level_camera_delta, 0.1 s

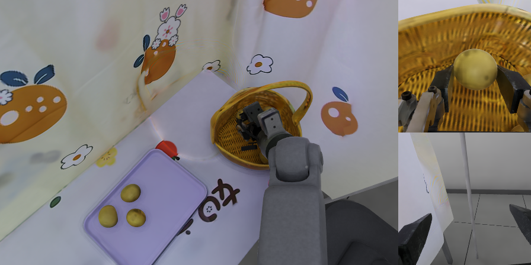R 517 551 504, -85 28 45, 48 1 88, 88. L 134 693 361, -20 69 70, 90 -16 41, 44. Camera 753, -1 91 41, 100 1 0

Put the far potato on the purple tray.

L492474470501501500485
